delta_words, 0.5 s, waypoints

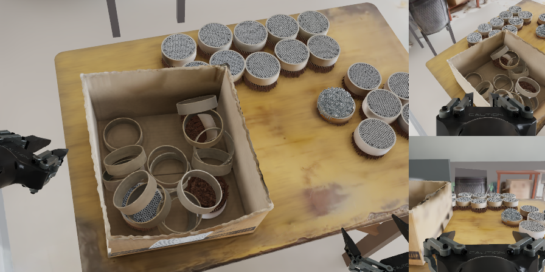R 335 707 254, -25 28 93, 96 -1 27, 101. L -178 519 284, 19 77 61, 90 11 -42, 29. Camera 870, 5 86 51, 100 -6 0

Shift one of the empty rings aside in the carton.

L right 141 down 135 away 31 tipnear 8 cw 9 tipleft 9 close 1
